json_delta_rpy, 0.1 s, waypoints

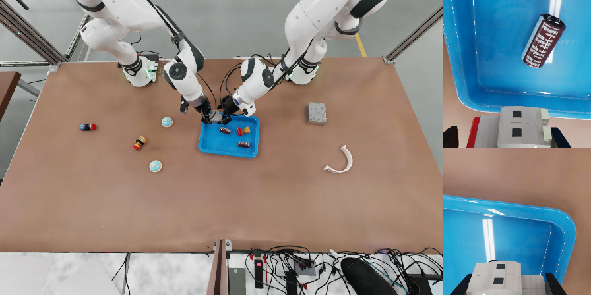R 354 -49 118, 0 26 -97, -100 -1 0, 68. L 348 -4 123, 0 -57 -82, 100 -1 0, 88. Camera 816 24 948, -33 -1 -94, 0 100 -1

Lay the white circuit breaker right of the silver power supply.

{"right": {"position": {"x": -0.3, "y": -0.5, "z": 0.2}, "rotation": {"roll": 0.3, "pitch": 0.0, "yaw": 0.4}, "grip": 0.32}, "left": {"position": {"x": 3.2, "y": -5.7, "z": -5.2}, "rotation": {"roll": 0.1, "pitch": 0.2, "yaw": 0.2}, "grip": 0.41}}
